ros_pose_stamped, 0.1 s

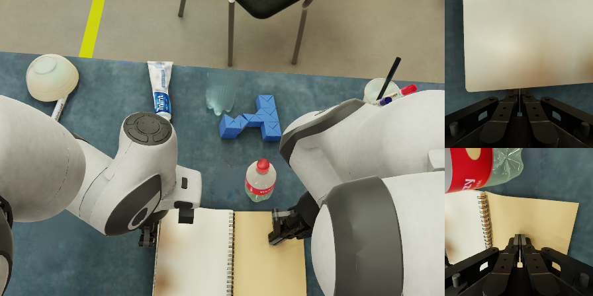R 304 -157 33, -21 52 -82, 1 -84 -54, 1. L 306 87 23, -20 10 -97, -98 -3 20, 1. Camera 48 -63 1008, 41 2 -91, 4 -100 0
right_pose: {position: {x: 0.3044, y: -0.1567, z: 0.0327}, orientation: {x: -0.954, y: -0.034, z: 0.103, w: 0.279}}
right_gripper: {position: 0.0013}
left_pose: {position: {x: 0.3059, y: 0.0874, z: 0.0234}, orientation: {x: 0.710, y: -0.695, z: -0.109, w: 0.036}}
left_gripper: {position: 0.0013}

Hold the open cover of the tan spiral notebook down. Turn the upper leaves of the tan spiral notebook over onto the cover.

right_pose: {position: {x: 0.3053, y: -0.1588, z: 0.0185}, orientation: {x: -0.956, y: -0.033, z: 0.103, w: 0.274}}
right_gripper: {position: 0.0001}
left_pose: {position: {x: 0.3049, y: 0.0758, z: 0.0233}, orientation: {x: 0.707, y: -0.698, z: -0.112, w: 0.038}}
left_gripper: {position: 0.0003}
